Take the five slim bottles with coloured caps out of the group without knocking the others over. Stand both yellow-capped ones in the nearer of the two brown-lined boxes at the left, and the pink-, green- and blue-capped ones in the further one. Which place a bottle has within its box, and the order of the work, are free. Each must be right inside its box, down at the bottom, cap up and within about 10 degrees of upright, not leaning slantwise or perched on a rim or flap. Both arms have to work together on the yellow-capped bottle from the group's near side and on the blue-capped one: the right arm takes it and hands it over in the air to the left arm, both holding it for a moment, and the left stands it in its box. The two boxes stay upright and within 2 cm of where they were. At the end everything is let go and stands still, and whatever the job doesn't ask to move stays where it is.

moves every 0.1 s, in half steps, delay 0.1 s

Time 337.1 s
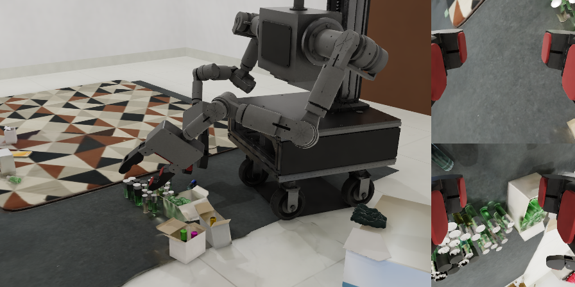C520 R474704736497580439548448429106e523626853 L425679656437567539576563515106e561618597

R494504508501542470500e501506491
R495504510501542470500e499506490
R497506511504542472500e501506489
R495506510504544472500e501506489
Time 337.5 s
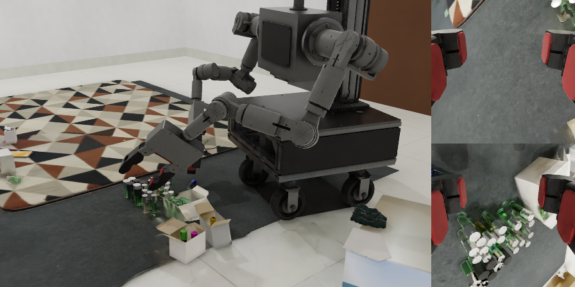C520 R472705738496581442513443419106e523627852 L425679656437567539576563515106e561618597

R495506510502544472500e501506489
R495504510502544472500e501506491
R495504512502546472500e499506490
R497506511502546472500e501506489
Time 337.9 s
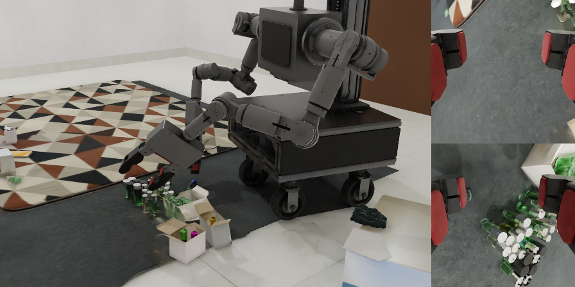C520 R471706740494583445474445420106e524628850 L425679656437567539576563515106e561618597

R495504510502544474500e498506488
R495504512502544474500e498504488
R495504512502544474500e499504490
R495504512501544477500e499504490
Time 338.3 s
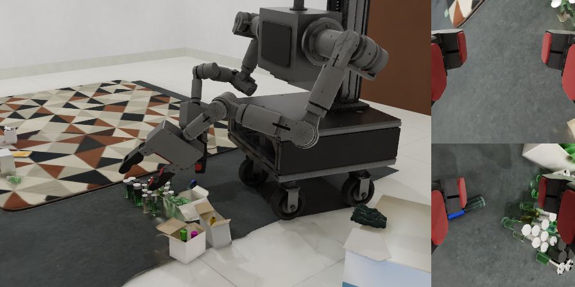C520 R471707743494585448440455434106e524629848 L425679656437567539576563515106e561618597

R495504512501542477500e501504491
R495504510501542477500e498504488
R497504509502540479500e501504489
R497504511502538480500e501504491
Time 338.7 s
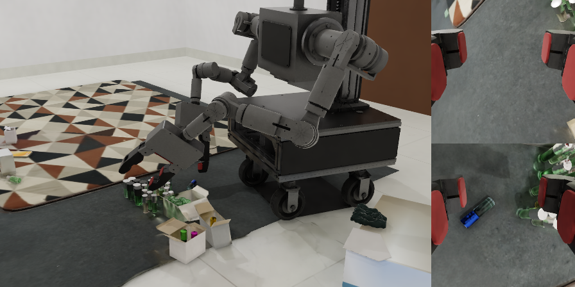C520 R470708745493587451416468456106e524630846 L425679656437567539576563515106e561618597

R497502511502538480500e501504491
R497502509500538481500e501504491
R497502509501536483500e502504493
R497502509502534485500e500502494
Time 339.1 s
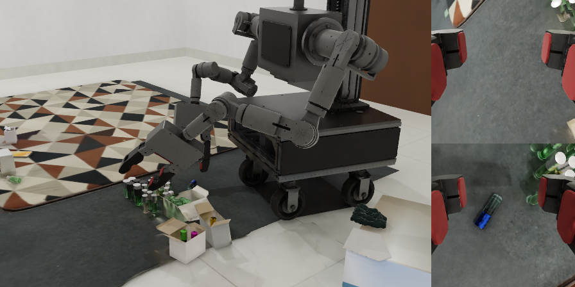C520 R469709747492588454404481481106e524631844 L425679656437567539576563515106e561618597

R497502509500530485500e500502494
R496502508500528485500e502502493
R498502507500526487500e500502494
R498502507501524489500e501502496
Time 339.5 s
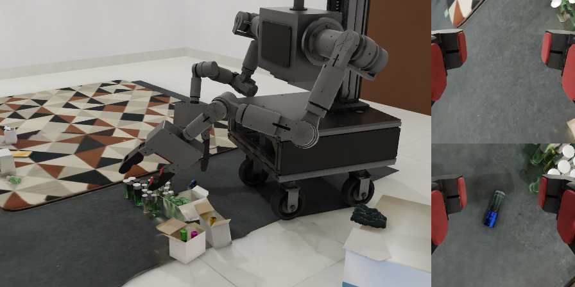C520 R468709749492589455400492502106e525632842 L425679656437567539576563515106e561618597

R498502507501522491500e501502496
R499500504501518491500e501502496
R499500504500516494500e501502496
R499500503501512496500e502500499
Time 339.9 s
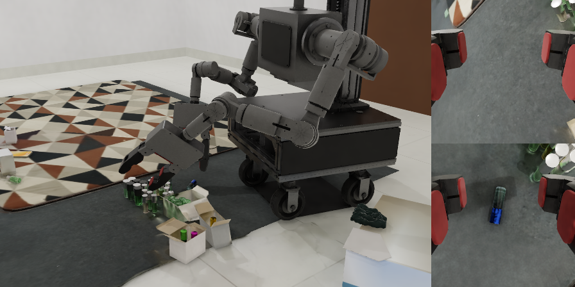C520 R468709750491590458401498517106e525632841 L425679656437567539576563515106e561618597

R499502503501508496500e499500498
Re500500500
Re503500501
hold
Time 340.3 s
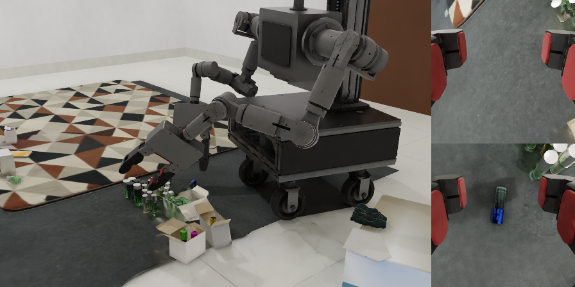C520 R468709750491590458402500521106e525632840 L425679656437567539576563515106e561618597

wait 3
R502510499504504499500
R506522498508506498500
R506528498510506499500e521518447
R506528498510506499500e529522439
R505524496508506498500
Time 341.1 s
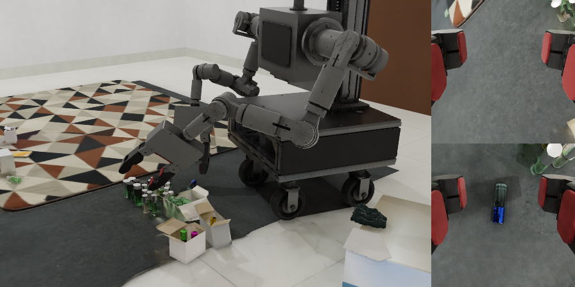C520 R468713750490592463403500526106e526634835 L425679656437567539576563515106e561618597

R504524499504504499480
R500528500500500500480e529510472
R500528500500500500516e535512464
R501524497
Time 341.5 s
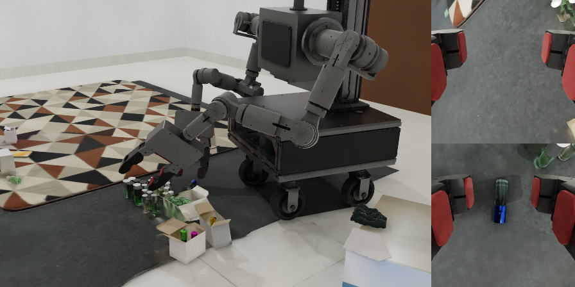C520 R468719750490593466404500528089e530636828 L425679656437567539576563515106e561618597

R501524497500500500489
R500528500e525506478
R501528502500500500492e527506471
R501526497500500500493
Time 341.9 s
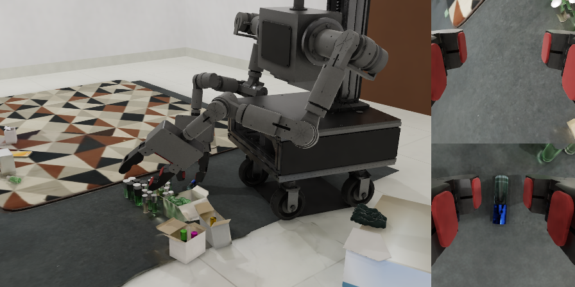C520 R468725750490594466404500528071e534637824 L425679656437567539576563515106e561618597

R499524498500500500494
R499520498500500500484
R499516498e512502486
R500514500500500500463e514502485
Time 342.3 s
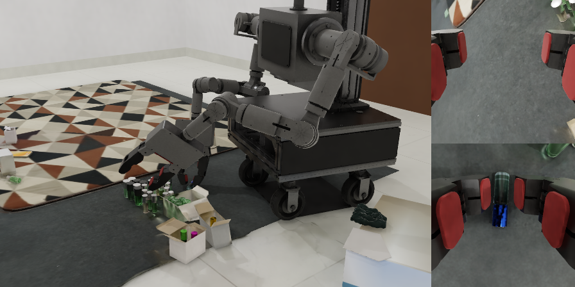C520 R468729750490594466404500528048e537638822 L425679656437567539576563515106e561618597

R500512500500500500460
R500512500500500500495
R500514500
R500510500
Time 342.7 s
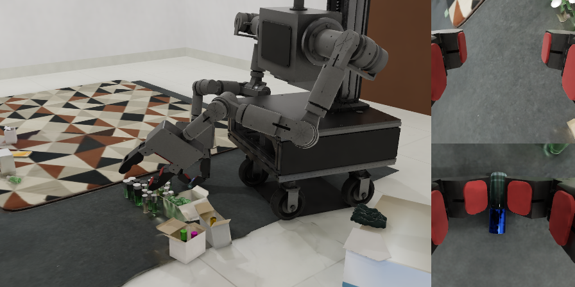C520 R468732750491594466404500528002e538638821 L425679656437567539576563515106e561618597

R499504498
R499492498
R500480500
R500466500
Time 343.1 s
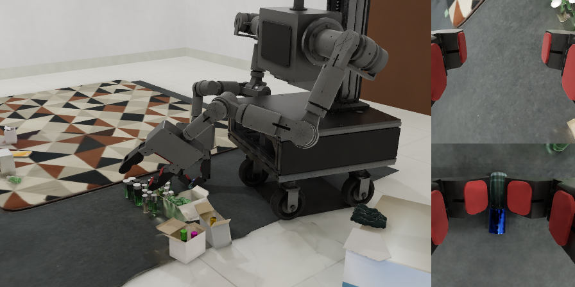C520 R469732750491594466404501528002e538638821 L425679656437567539576563515106e561618597

R500456500
R500442500
R500432500
R500428500e487500477
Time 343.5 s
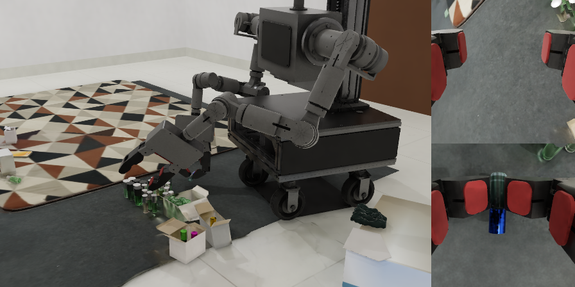C520 R469722751491594467404500528002e536638819 L425679656437567539576563515106e561618597

R500428500e485498471
R500458500
R500488500
hold
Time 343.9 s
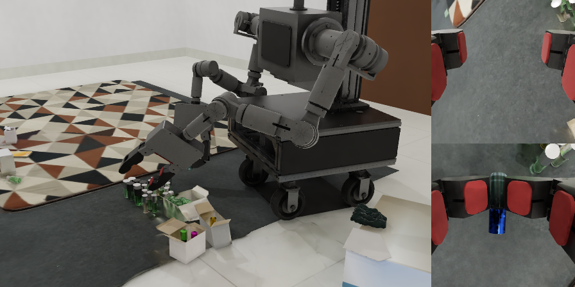C520 R468710750490594466404500527002e533637815 L425679656437567539576563515106e561618597

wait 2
R500490500
R500476500
R500472500
R497470499
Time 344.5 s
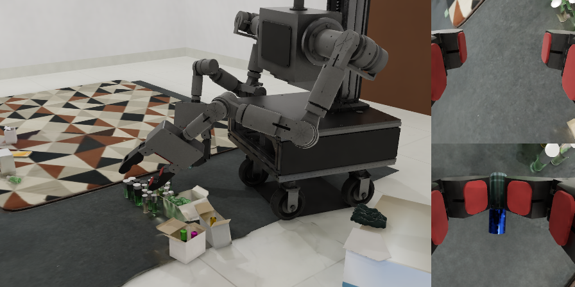C520 R469708751491594467404500528002e532637815 L425679656437567539576563515106e561618597

R500470500
R500472500e495498478
R501484489497486505498e495498489
R502492479496470508498
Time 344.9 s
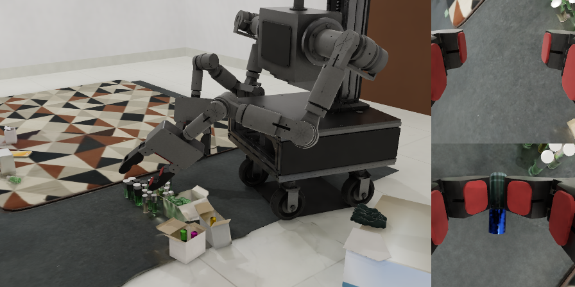C520 R469702750491594466403500526002e530637812 L425679656437567539576563515106e561618597

R501496477497464509498
R501496477497466509498
R503494476497466509498
R501494477497466509498
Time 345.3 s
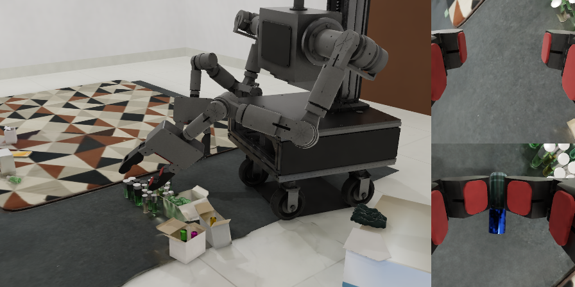C520 R470701745493592461400494502002e527636815 L425679656437567539576563515106e561618597

R501494475495466512498
R501496475495466512498
R503496476495466512498e479494521
R501494477495466512498
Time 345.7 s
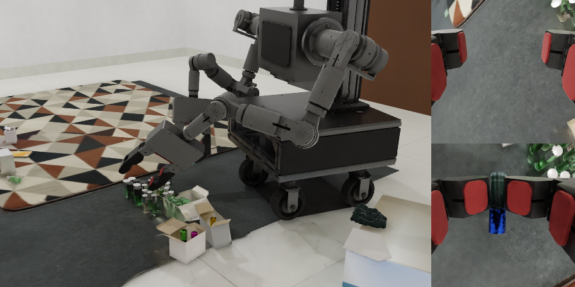C520 R470700740496590457404485478002e524636817 L425679656437567539576563515106e561618597

R501494477495466512498
R501496477495466512498
R503496476493466513498
R501494475493466513498
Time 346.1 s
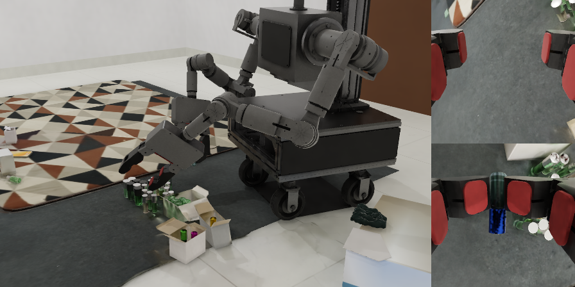C520 R471699735499589454414476455002e520634821 L425679656437567539576563515106e561618597

R501494475493468513498
R501494475494468514498
R503496476494468514498
R503496476492468515498
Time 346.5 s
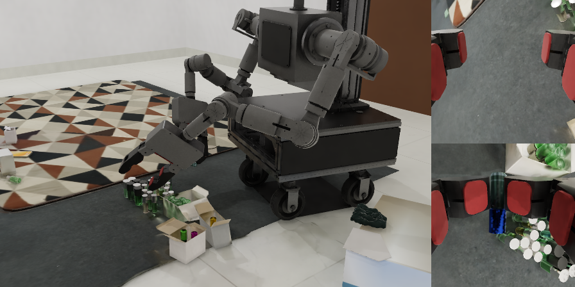C520 R471698730502586450430465438002e517633823 L425679656437567539576563515106e561618597

R501496477492468515498
R501496477492468515498
R501494477492468515498
R501494475492468515498
